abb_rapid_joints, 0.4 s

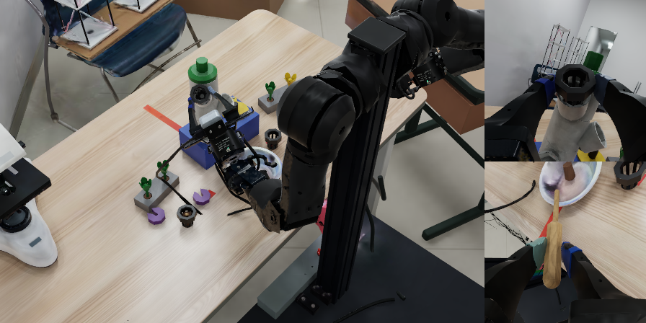R joints -34 56 -20 106 55 18 -6, 140 -108 110, 35 68 -65, 50 -72 -48, 17. L joints -7 -8 25 64 -23 -14 -52, 352 59 235, 86 -29 42, -45 -83 34, 40. Camera -372 735 1126, 45 -50 -74, -74 -67 0
T_ROB_R: MoveAbsJ [-33.8,56.3,-20.1,106.0,55.2,18.2,-5.9], vmax, fine, tool0;
T_ROB_R: g_MoveTo 16.5;
T_ROB_L: MoveAbsJ [-7.0,-8.1,25.4,64.4,-23.1,-13.6,-51.7], vmax, fine, tool0;
T_ROB_L: g_MoveTo 39.7;

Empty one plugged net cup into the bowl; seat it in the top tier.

T_ROB_R: g_MoveTo 0.0;
T_ROB_L: MoveAbsJ [-9.1,-6.7,26.1,59.5,-22.1,-13.4,-54.0], vmax, fine, tool0;
T_ROB_L: g_MoveTo 0.0;
